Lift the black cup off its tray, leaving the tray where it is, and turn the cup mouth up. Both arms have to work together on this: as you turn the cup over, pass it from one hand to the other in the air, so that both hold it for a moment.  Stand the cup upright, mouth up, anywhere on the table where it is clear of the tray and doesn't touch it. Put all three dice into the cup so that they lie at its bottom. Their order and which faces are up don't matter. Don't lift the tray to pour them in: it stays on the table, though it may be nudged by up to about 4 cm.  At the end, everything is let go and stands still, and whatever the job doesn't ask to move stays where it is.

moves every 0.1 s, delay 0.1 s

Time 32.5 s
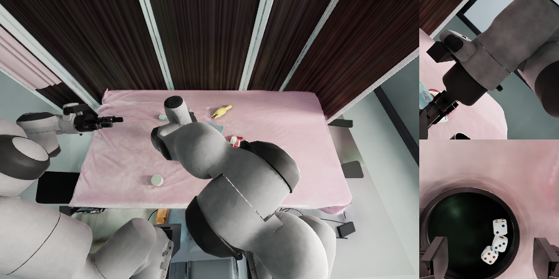C564 R466707345500600501599501485047e514578260 L402653342600500505503430429085e389581264

R501517499500500500461
R501516500500499500476
R500517503501499500485
R499517505
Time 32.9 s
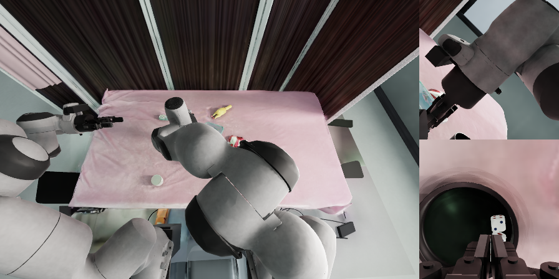C564 R466709344500600500599500485002e513578260 L402653342600500505503430429085e389581264

R498515506
R497515507
R497515507
R497515507
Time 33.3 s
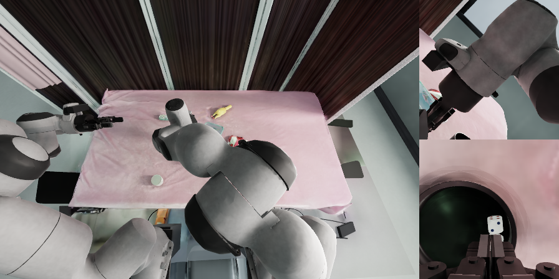C564 R466710343500600499599500485001e513579261 L402653342600500505503430429085e389581264

R498515506
R498514506
R498513506
R498511506
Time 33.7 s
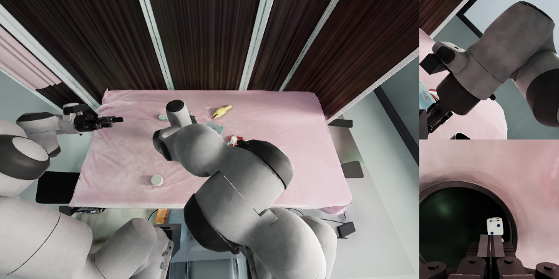C564 R467712343500600499599500485001e513580262 L402653342600500505503430429085e389581264

R498510506
R497509507
R497509507
R498508505
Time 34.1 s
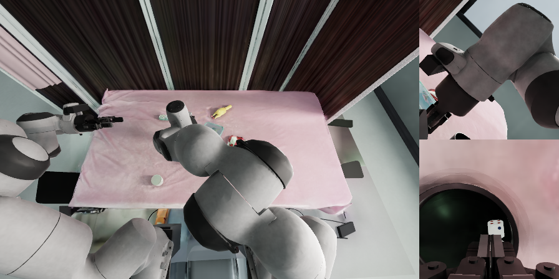C564 R466713343500600500599500485001e512580262 L402653342600500505503430429085e389581264

R499506504
R499504503
R499504503
R499504502
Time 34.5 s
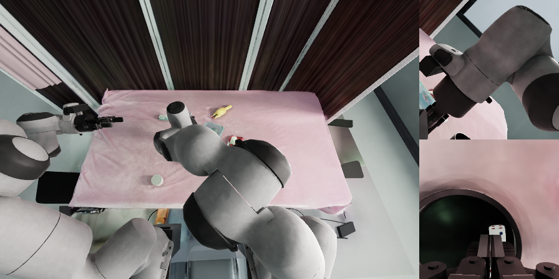C564 R466714344499600501599501485001e512581262 L402653342600500505503430429085e389581264

R499503502
R500503501
R500503500
R500503500
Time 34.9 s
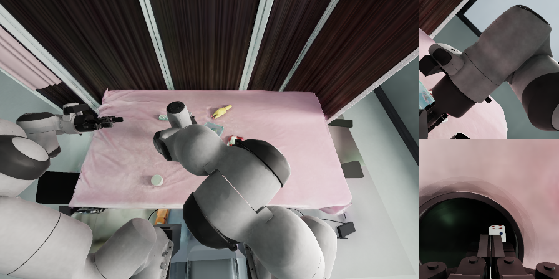C564 R466714345499600501599501485001e512581262 L402653342600500505503430429085e389581264

R500503500
R500503500
R500503500
R500503500
R500503500
R497503502
R494503504
R491503506
R488504507
R487504507
R487504506
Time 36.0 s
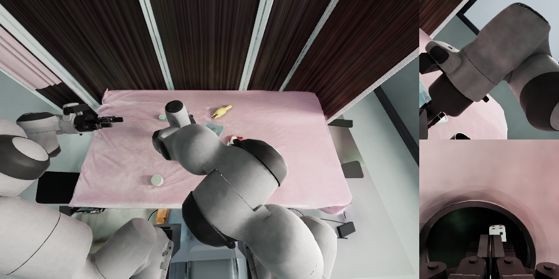C564 R463714347498600503599502486001e511582263 L402653342600500505503430429085e389581264

R490504503498501498499
R492504501498502498499
R496496498498502498499
R500488495498502498499
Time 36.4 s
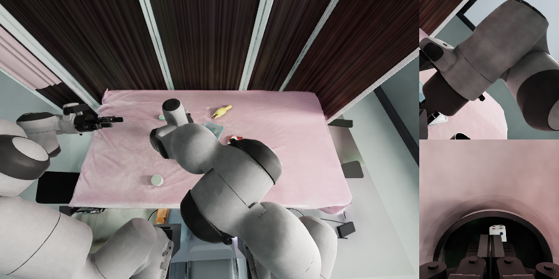C564 R460714349498600503599502487001e510584264 L402653342600500505503430429085e389581264

R500485495498496498499
R499482496498489498499
R501483494498482498525
R504484493498477498525
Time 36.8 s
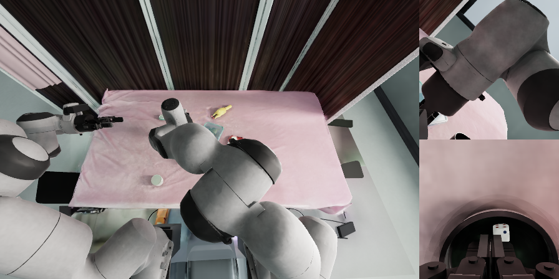C564 R459714349498600502600502492001e510585265 L402653342600500505503430429085e389581264

R508485490499475498525
R510485488499474498513
R511484487499474498500
R512484485500473498500
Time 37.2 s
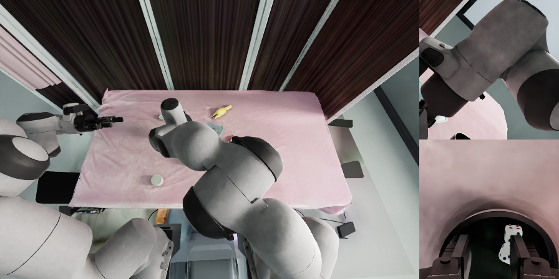C564 R459714348497600501599502517026e511584266 L402653342600500505503430429085e389581264

R513484483500473498500
R513485482500473498500
R513485482500474498500
R514485482500474498500
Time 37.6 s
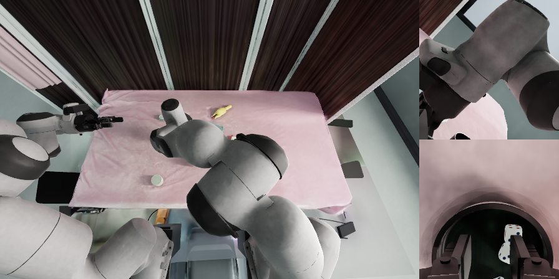C564 R460714347497600500591502542026e513583267 L402653342600500505503430429085e389581264

R513485484500481498500
R512485486501488498500
R511485488501494498500
R510485489501497498500
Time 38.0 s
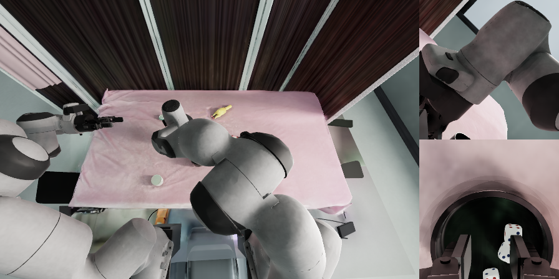C564 R460714345497600500582502557026e515582267 L402653342600500505503430429085e389581264

R510485490501498498500
R510485490501498498500
R509485491
R506487493
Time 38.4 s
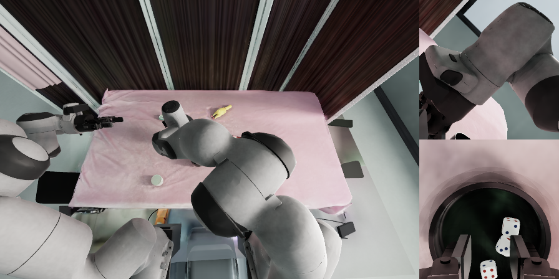C564 R462714344498600500581501559026e516581267 L402653342600500505503430429085e389581264

R503491496
R501496498
hold
R499504501
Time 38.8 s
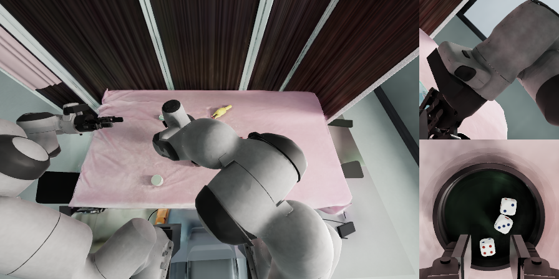C564 R463709342499600501580501560026e518577265 L402653342600500505503430429085e389581264

R498505502
R498504503
R498504503
R498504504
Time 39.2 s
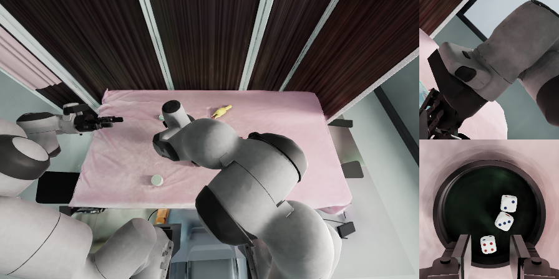C564 R464709342499600500581501559026e518577265 L402653342600500505503430429085e389581264

R498503504
R498503503
R498501503
R498500503
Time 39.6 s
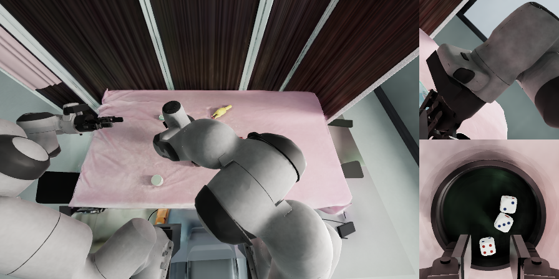C564 R464710342499600501581500559026e518578265 L402653342600500505503430429085e389581264

R498499503
R499499502
hold
hold
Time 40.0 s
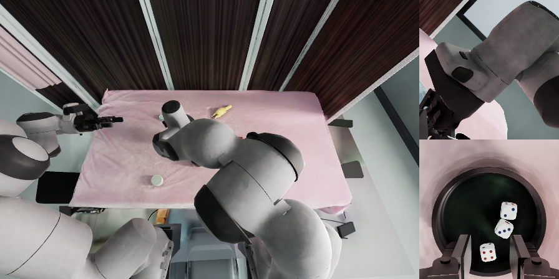C564 R463710343499600501581500559026e518578265 L402653342600500505503430429085e389581264

hold
hold
R501501504499501499474
R501501509499501499474
R501502513499502499474
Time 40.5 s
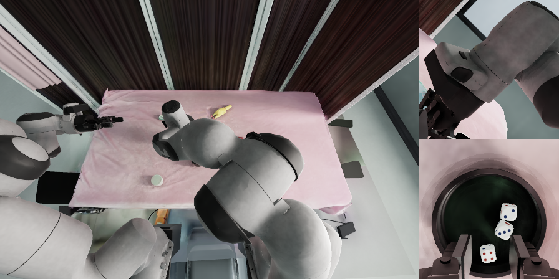C564 R463711343499600501581500559018e517578265 L402653342600500505503430429085e389581264

R502502517499502500489
R503503514
R503504509
R500505506
